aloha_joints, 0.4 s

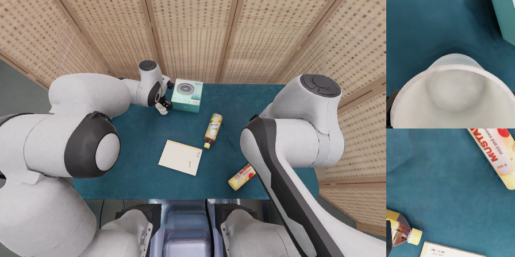R joints 1 -40 0 -154 1 112 44, 322 -244 300, -5 2 -100, -100 -1 4, 85. L joints -3 32 -7 -112 6 144 -30, 610 150 55, 0 0 -100, -47 -88 0, 66. Camera 158 -17 855, 37 -1 -93, 0 -100 2
[-0.050, 0.561, -0.115, -1.956, 0.105, 2.517, -0.524, 0.78, 0.013, -0.693, -0.004, -2.693, 0.017, 1.957, 0.776, 1.00]

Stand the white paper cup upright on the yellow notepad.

[-0.041, 0.460, -0.128, -1.970, 0.087, 2.426, -0.512, 0.78, 0.013, -0.693, -0.004, -2.693, 0.017, 1.957, 0.776, 1.00]
